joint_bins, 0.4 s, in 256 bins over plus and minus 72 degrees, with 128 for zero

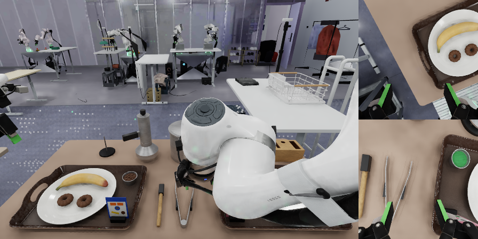R joints 36 -16 15 -146 -29 142 61, 356 -65 115, 47 -1 -88, 17 -98 10, 76. L joints -4 -30 23 -135 3 114 41, 418 542 239, 18 -9 -98, -41 -91 0, 89. Camera -102 -24 555, 90 3 -43, 3 -100 -2

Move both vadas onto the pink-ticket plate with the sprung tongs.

122 139 146 127 101 133 183 218 128 128 128 128 128 128 128 254
